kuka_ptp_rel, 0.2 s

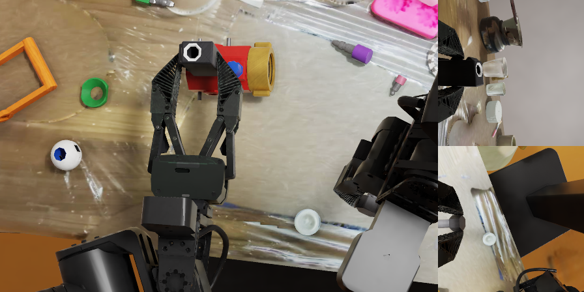R joints -99 -64 149 -135 19 3 37, 151 -171 129, -21 28 -94, 44 88 17, 24. L joints 2 19 -70 -73 3 -27 69, 314 22 100, 99 -2 -10, -3 -99 -12, 39. Camera 146 -210 901, 8 25 -96, 2 -97 -25

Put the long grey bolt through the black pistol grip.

R: PTP_REL {A1 -0.65, A2 -1.92, A3 -2.06, A4 3.55, A5 -6.81, A6 -6.31, A7 -3.38}
R: GRIP(0.0)
L: GRIP(0.0)
